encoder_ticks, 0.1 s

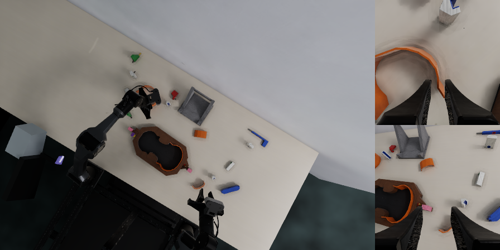R joints -9 55 -47 28 54 -23, 251 -256 241, 60 29 -75, 13 -95 -27, 37. L joints -9 131 -106 -8 63 39, 479 204 60, 13 -13 -98, -71 -71 0, 20. Camera 399 -84 1314, 7 5 -100, 50 -86 -1
1941,2674,1515,2363,2665,1791,37,1945,3543,846,1959,2760,2497,20

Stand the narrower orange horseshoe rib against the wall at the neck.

1941,2674,1515,2363,2665,1791,37,1942,3555,864,1958,2730,2502,20
